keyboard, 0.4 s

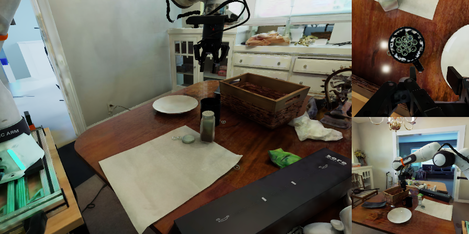R 116 175 725, -13 98 -17, -82 -1 57, 48. Camera 382, -3 46 89, 100 6 0

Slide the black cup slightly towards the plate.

> a18 f24 s20 i6 q8 l3 x5
